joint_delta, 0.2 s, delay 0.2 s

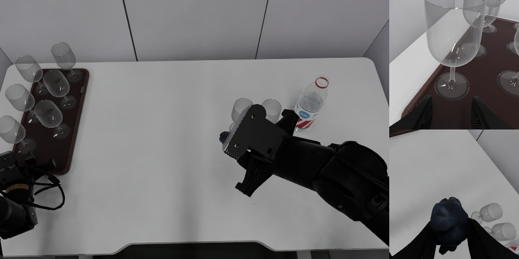R joints 47 71 -75 -7 57 -12, 242 -76 353, 54 43 -72, 79 -56 26, 27. L joints 23 109 -18 0 -61 -1, 336 450 69, 82 35 -45, 40 -92 0, 35. Camera -4 1 866, 47 0 -88, 0 -100 0

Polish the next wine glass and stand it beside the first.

R500500500500500500473 L502602370505523500501
